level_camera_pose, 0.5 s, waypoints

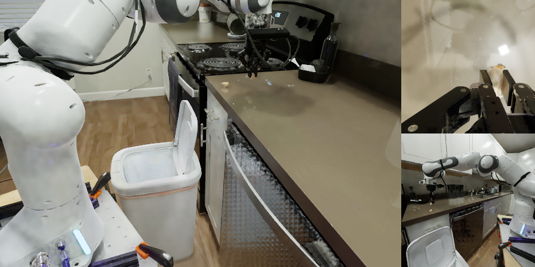R 204 297 999, 1 100 1, -98 1 -21, 18. Camera 359, 0 49 87, 100 0 0
R551574500501600501402501479018

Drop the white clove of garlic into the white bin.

R548570498499600500402499479000
